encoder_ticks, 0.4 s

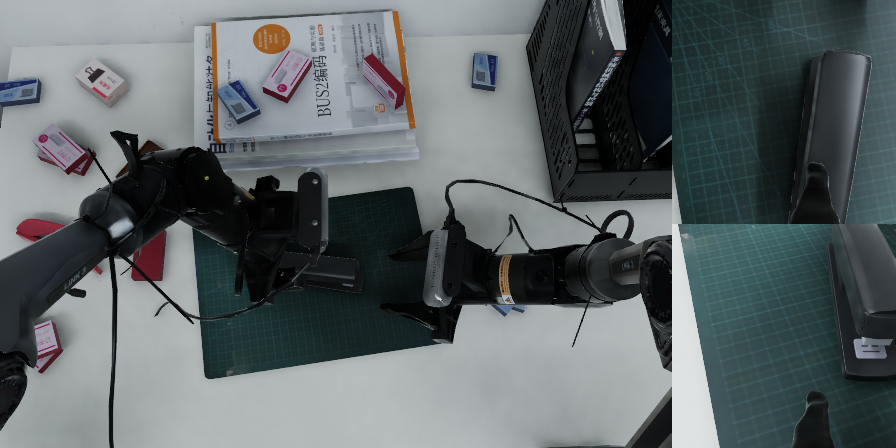R joints 6 109 -29 -83 -54 15, 250 -95 45, 17 82 -55, 98 -20 1, 60. L joints -31 103 -65 -35 48 83, 262 22 96, -2 -45 -89, -100 5 0, 54. Camera -3 -10 854, 38 -2 -93, -3 -100 0
2118,3291,1724,1105,1439,2218,60,1695,3221,1308,1653,2596,2988,54

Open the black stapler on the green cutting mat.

2114,3292,1717,1096,1433,2225,60,1682,3272,1253,1621,2628,3056,52
